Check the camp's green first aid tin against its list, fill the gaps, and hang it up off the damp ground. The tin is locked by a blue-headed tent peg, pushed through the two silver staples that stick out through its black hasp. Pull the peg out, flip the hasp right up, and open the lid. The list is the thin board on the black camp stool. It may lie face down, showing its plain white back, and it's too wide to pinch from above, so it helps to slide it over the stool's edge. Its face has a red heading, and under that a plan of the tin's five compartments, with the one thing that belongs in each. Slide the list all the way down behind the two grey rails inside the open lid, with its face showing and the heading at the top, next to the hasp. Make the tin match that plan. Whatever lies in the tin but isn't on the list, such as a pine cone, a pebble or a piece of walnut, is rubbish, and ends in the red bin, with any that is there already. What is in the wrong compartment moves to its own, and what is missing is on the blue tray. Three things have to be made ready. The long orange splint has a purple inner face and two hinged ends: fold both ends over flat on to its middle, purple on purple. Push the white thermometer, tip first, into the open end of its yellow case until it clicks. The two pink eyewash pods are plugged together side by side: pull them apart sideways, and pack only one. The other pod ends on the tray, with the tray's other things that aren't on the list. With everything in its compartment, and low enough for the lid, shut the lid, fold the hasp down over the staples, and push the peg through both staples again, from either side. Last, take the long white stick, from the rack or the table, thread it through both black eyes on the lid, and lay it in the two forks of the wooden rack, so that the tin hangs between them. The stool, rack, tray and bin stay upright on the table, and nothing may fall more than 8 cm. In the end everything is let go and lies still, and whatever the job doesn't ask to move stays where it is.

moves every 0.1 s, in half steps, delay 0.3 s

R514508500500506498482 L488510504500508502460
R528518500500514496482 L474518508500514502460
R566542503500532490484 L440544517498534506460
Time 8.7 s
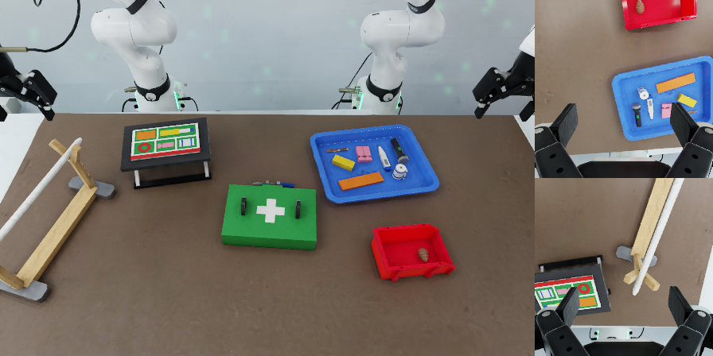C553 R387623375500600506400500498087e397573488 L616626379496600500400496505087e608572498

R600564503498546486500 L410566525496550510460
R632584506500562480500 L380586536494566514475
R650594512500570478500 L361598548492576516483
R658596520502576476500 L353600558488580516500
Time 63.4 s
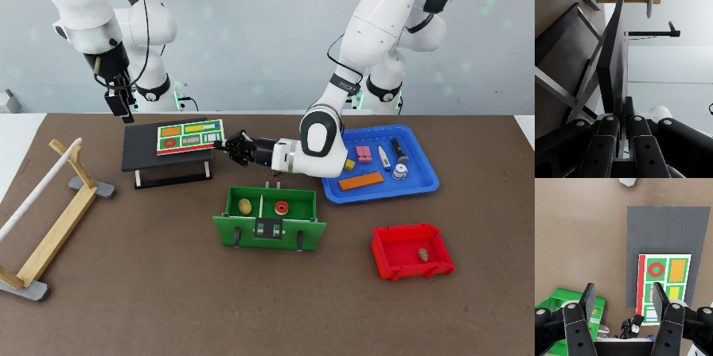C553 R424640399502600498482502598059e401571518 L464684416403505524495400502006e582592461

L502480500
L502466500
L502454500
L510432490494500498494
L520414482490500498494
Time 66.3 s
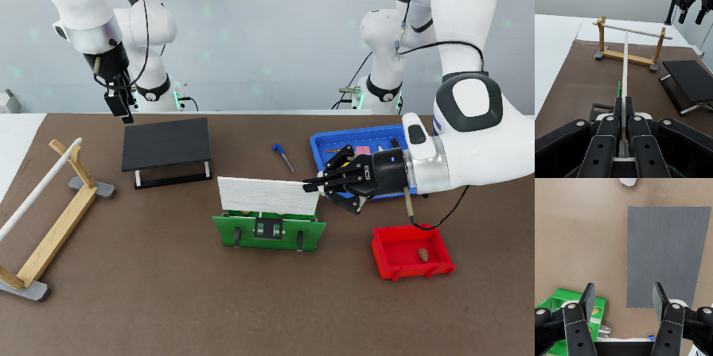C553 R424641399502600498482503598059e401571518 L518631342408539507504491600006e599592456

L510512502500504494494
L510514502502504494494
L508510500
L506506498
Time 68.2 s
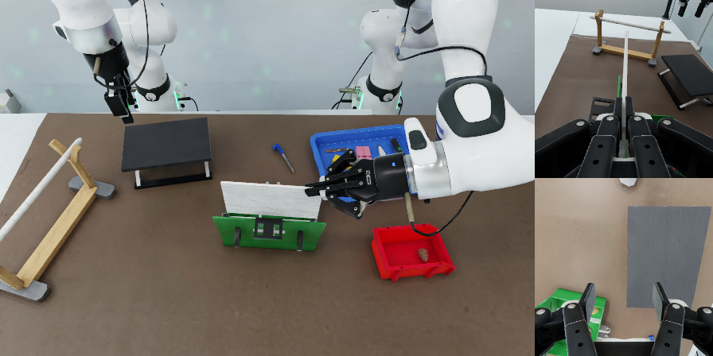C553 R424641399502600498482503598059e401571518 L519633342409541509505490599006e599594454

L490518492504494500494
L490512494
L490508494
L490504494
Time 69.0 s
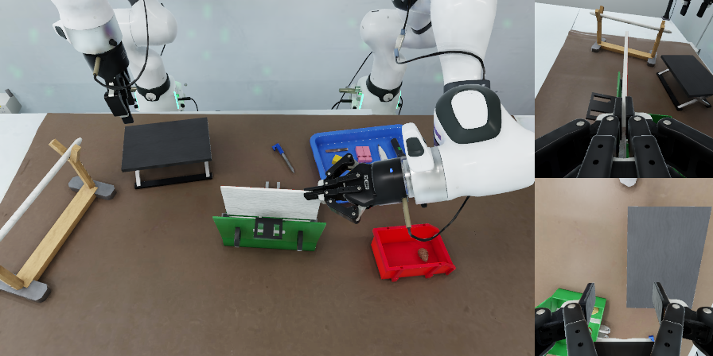C553 R424641399502600497482503598059e401571518 L518636341409541509504486599006e599595453

hold
hold
hold
L502496500
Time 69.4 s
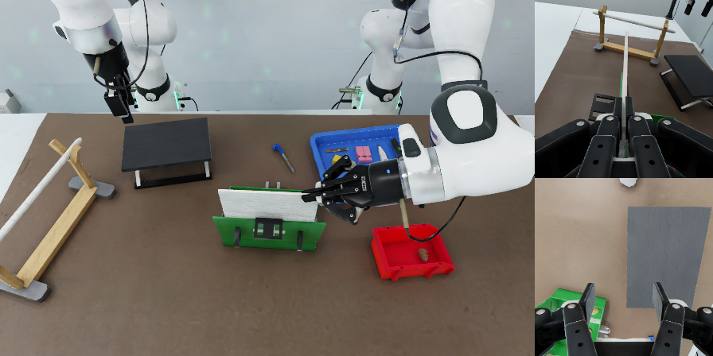C553 R424641399502600497482503598059e401571518 L517636341409542508503487599006e598595453

L502496500
L502496500
L502494500
L502494500
L502496502
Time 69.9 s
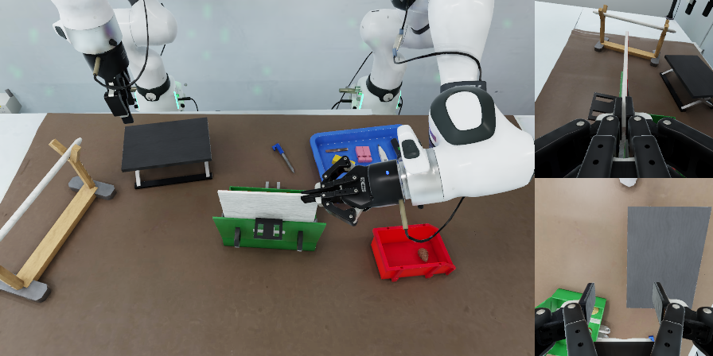C553 R424641399502600497482503598059e401571518 L517637341409541508502486599006e598595453

L504496502
L504496502
L504498502
hold
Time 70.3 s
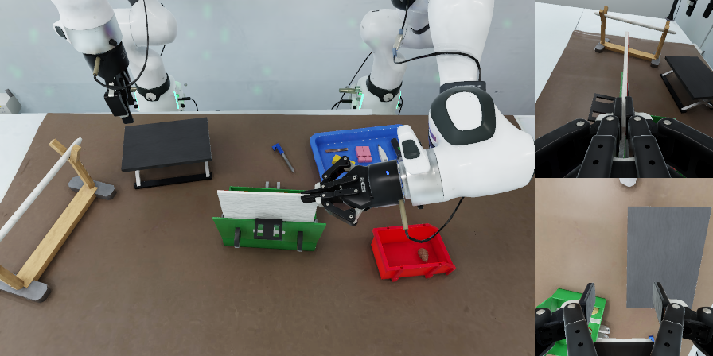C553 R424641399502600497482503598059e401571518 L517637340409541508502486599006e598595453

hold
hold
hold
hold
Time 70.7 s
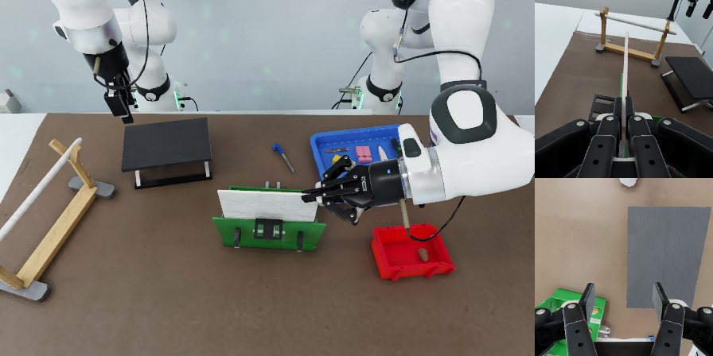C553 R424641399502600497482503598059e401571518 L517636340409541507502487599006e598595453

hold
hold
hold
hold
L498500500
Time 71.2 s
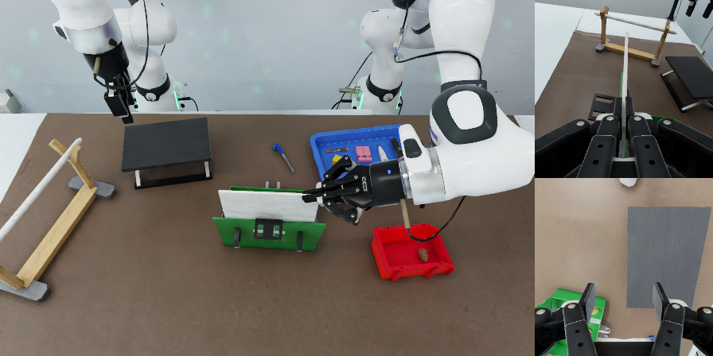C553 R424641399502600497482503598059e401571518 L518636340409541507502487599006e598595453

L498502500
L498504496502500500494
L498506494
L498508492
L498510490504500502494
L498514490
L498516488
L498520488
L498522490
L498524490
L498526490504500500494
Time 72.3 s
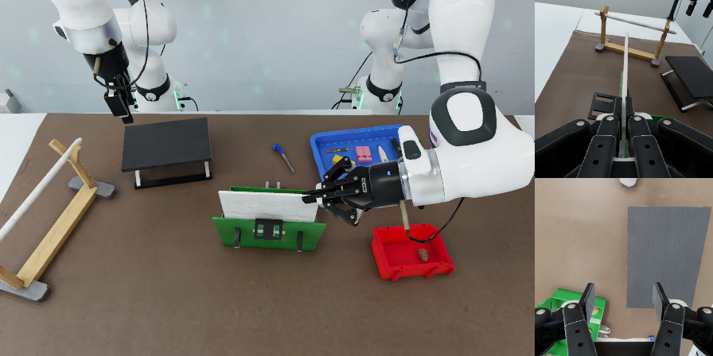C553 R424641399502600497482503598059e401571518 L518637340409541507502486599006e598595453

L498520490
L498522490
L498522490
L498522490
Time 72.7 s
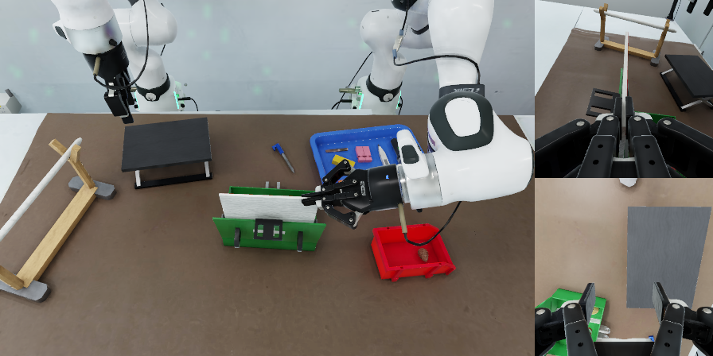C553 R424641399502600497482503598059e401571518 L518640341409541508502485599006e598595453

L498524490
L498526492
L496524490
L496524490
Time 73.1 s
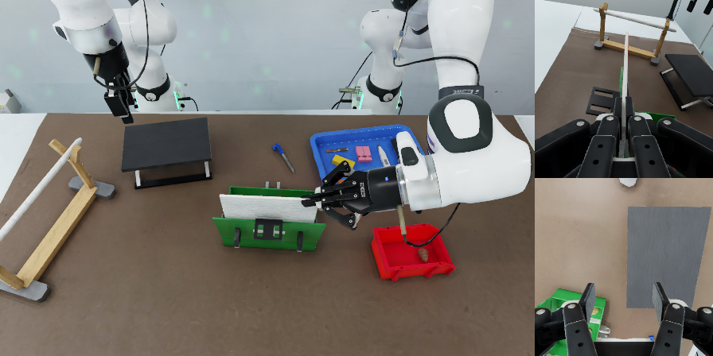C553 R424641399502600498482503598059e401571518 L518640341409540508502485599006e598596453

L496520490
L496518490
L496518490
L496518490
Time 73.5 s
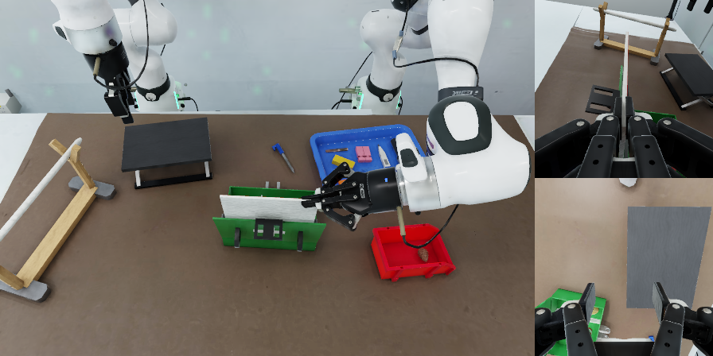C553 R424641399502600498482503598059e401571518 L518641341409540508502485599006e598596452

L496516490
L496512490
L496506490
L498500492
L498496492
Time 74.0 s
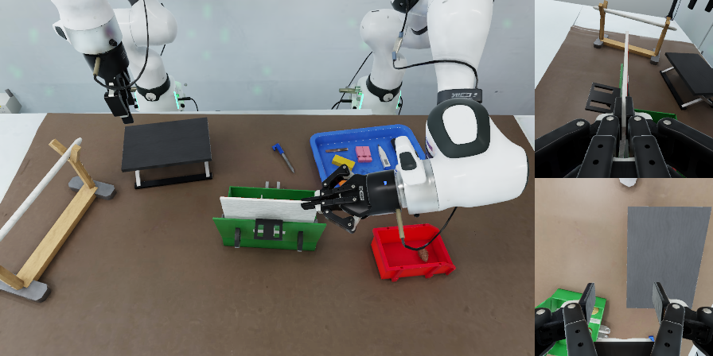C553 R424641399502600498482503598059e401571518 L518643341409540509502484599006e598596452

L498496494
L498496494
L498496494
L498496496
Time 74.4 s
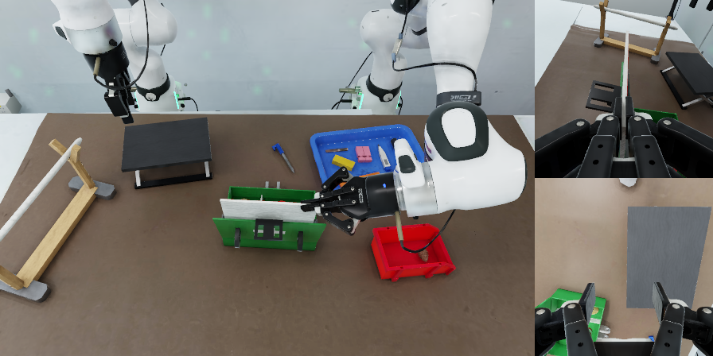C553 R424641399502600498482503598059e401571518 L518644340409540509502484599006e598597451

L500494498
L500494500
L500494502
L500494502
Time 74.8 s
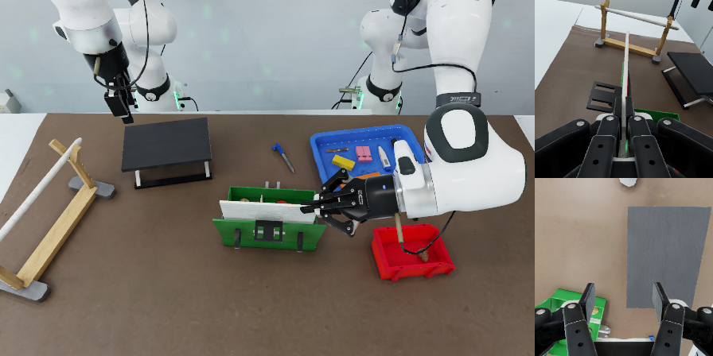C553 R424641399502600498482503598059e401571518 L517644339409540508502484599006e598597451

L500496502
L500496502
L502496502
L502496502
L502496502
hold
L502500504
L502502504
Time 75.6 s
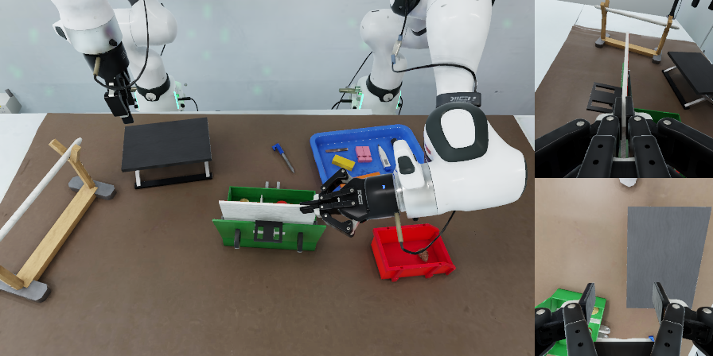C553 R424641399502600498482503598059e401571518 L517644339409541508502485599006e598597451

L502502504
L502510504504500500494
L504516504
L504528502506500500494
L504542502508500500494
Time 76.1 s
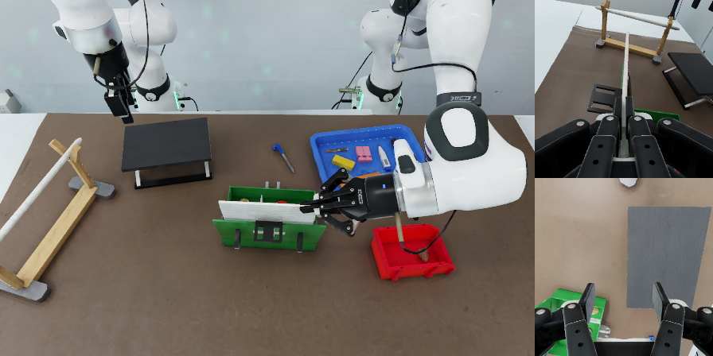C553 R424641399502600497482503598059e401571518 L517643339409540508502484599006e598597451

L504556506510500500494
L504566508510500500494
L502560510508502500494
L502554512
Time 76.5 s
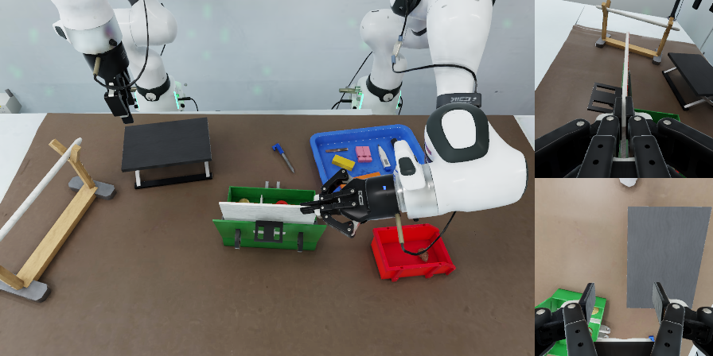C553 R424641399502600497482503598059e401571518 L517645339409540508501483598006e598598450

L502546512
L502540512
L502536512500500502494
L502530510
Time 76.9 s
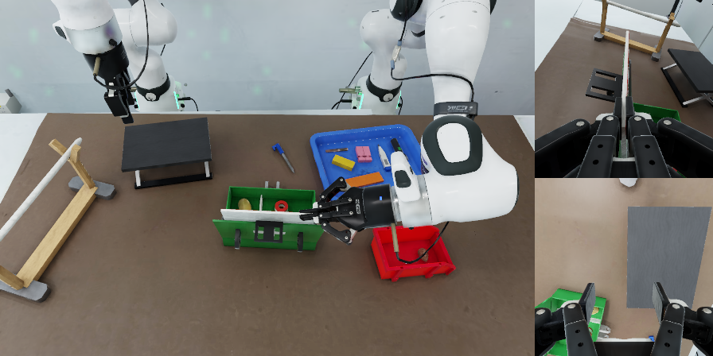C553 R424641399502600497482503598059e401571518 L518651339409540510501478598006e598600449

L502528510
L502528510498502502494
L502530510
L502530510
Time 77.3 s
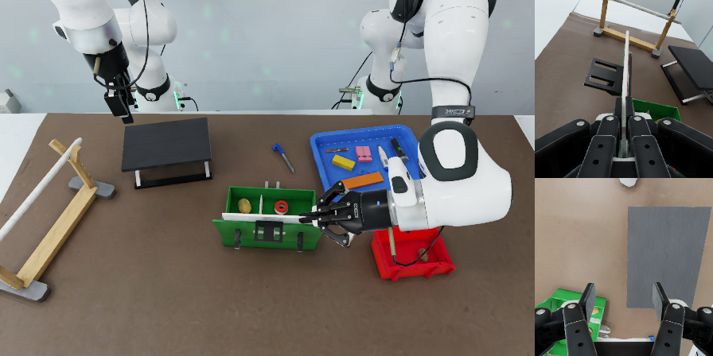C553 R424641399502600497482503598059e401571518 L518655340409540510500476597006e598600448

L502526510
L502520508
L502518508
L502516508
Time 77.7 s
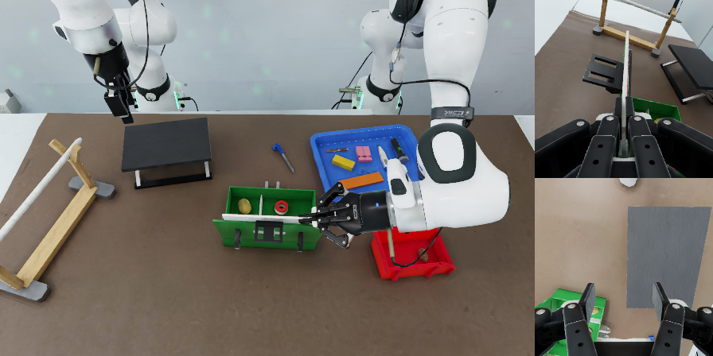C553 R424641399502600498482503598059e401571518 L518656340409540511500475597006e598600448

L502516508
L502512506
L502506504
hold
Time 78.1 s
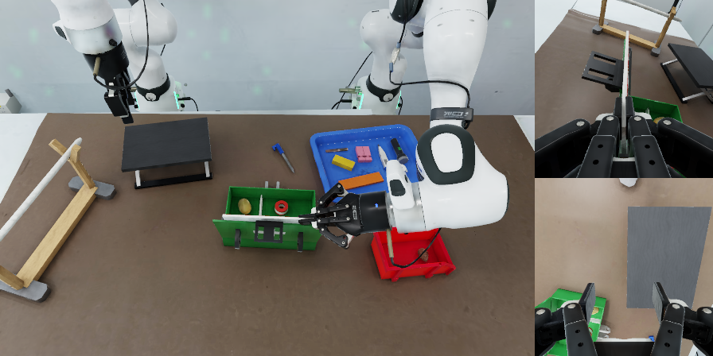C553 R424641399502600497482503598059e401571518 L518658341409541511501476597006e598600448

hold
hold
hold
hold
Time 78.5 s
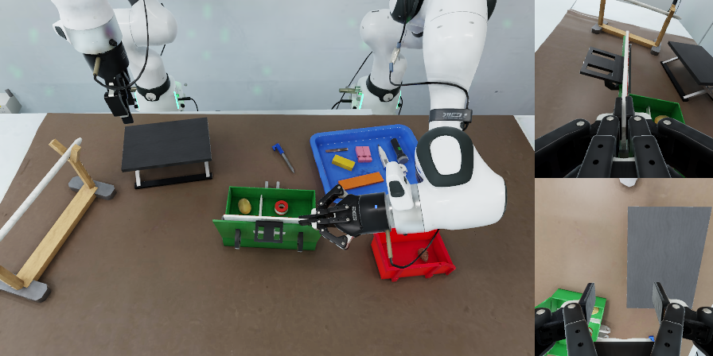C553 R424641399502600497482503598059e401571518 L518659341409540511501477597006e598600448

hold
hold
L500500502500500500514
L500500502500500500514
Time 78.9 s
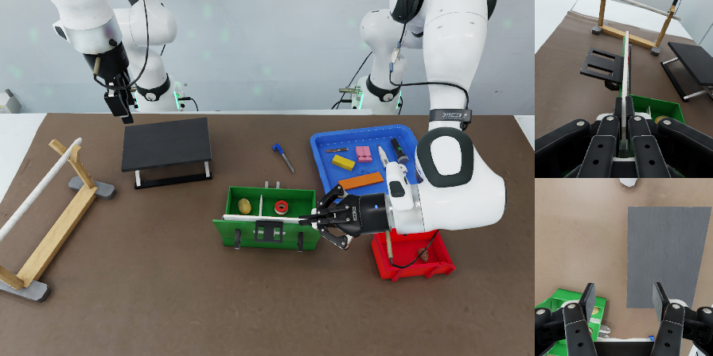C553 R424641399502600497482503598059e401571518 L518659341409539511502477597006e598600448

L500500502500500500514
hold
L500496500
L500494498
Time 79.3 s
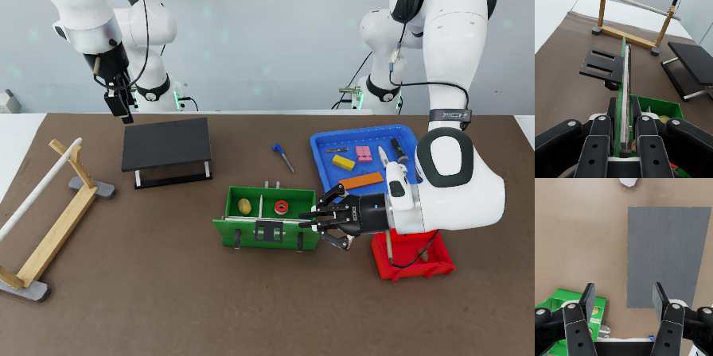C553 R424641399502600497482503598059e401571518 L518659341409539511502477597018e598600448

L500494498
L500496498
hold
hold
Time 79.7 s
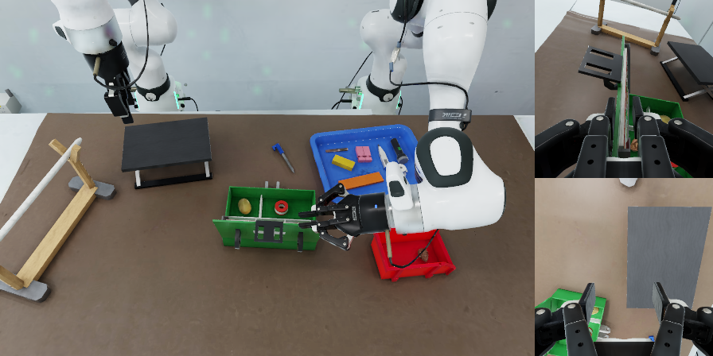C553 R424641399502600497482503598059e401571518 L518659341409539511502478597020e598600448

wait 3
L506498498
L514494496
L528486498502500498500
L542478499500502496500
L530474518492508490500
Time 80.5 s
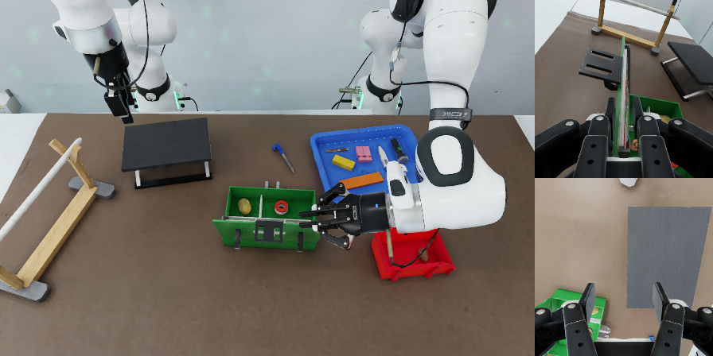C553 R424641399502600497482503598059e401571518 L518659341409539511502478597020e598600448

L514474538486516482500
L467484574472528468500
L429492601463538458500
L394502621457546451500
